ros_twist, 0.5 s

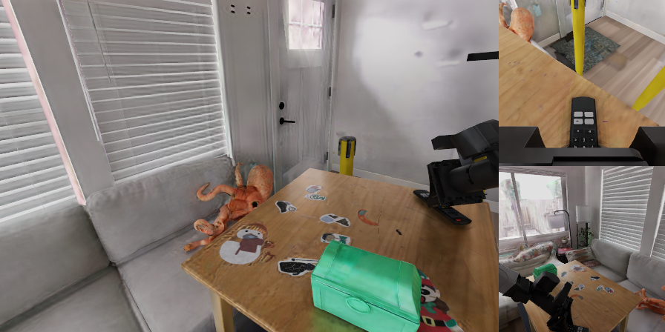R 432 -165 15, 58 -56 -59, -69 -73 2, 34. Camera 355 521 358, 71 -61 -36, -67 -74 -8

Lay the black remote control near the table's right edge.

twist: {linear: {x: 0.000, y: -0.002, z: 0.001}, angular: {x: 0.00, y: 0.00, z: 0.00}}
gripper: {position: 0.023}
